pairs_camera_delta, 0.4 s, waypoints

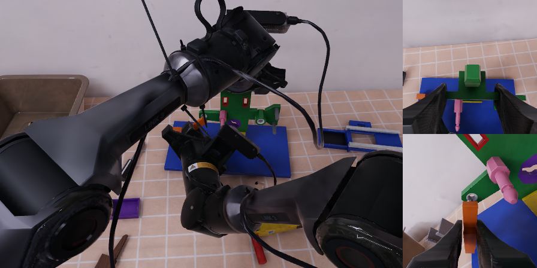R -18 -6 661, -15 -53 83, 72 52 46, 14. L 63 -92 599, 8 5 100, 100 5 -8, 56. Camera 543, -3 -68 -73

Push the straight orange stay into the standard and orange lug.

R: position x=+3 y=-3 z=+3 rotation rx=+0.4 ry=+0.5 rz=-0.2 grip=-14 | L: position x=+0 y=+0 z=+0 grip=-11
